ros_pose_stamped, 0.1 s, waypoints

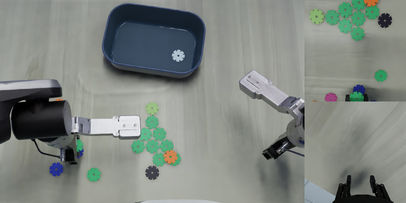R 274 -268 78, 0 0 -100, 64 -77 0, 42. L 282 183 48, 0 0 -100, -100 -8 0, 32. Camera 149 2 858, 28 0 -96, -1 -100 -1
right_pose: {position: {x: 0.2739, y: -0.2680, z: 0.0776}, orientation: {x: -0.941, y: -0.339, z: 0.000, w: 0.001}}
right_gripper: {position: 0.0424}
left_pose: {position: {x: 0.2818, y: 0.1833, z: 0.0483}, orientation: {x: -0.734, y: 0.679, z: 0.000, w: 0.001}}
left_gripper: {position: 0.0315}

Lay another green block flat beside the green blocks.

right_pose: {position: {x: 0.2739, y: -0.2681, z: 0.0775}, orientation: {x: -0.941, y: -0.339, z: 0.000, w: 0.001}}
right_gripper: {position: 0.0426}
left_pose: {position: {x: 0.2775, y: 0.1566, z: 0.0473}, orientation: {x: -0.762, y: 0.647, z: 0.000, w: 0.001}}
left_gripper: {position: 0.0206}
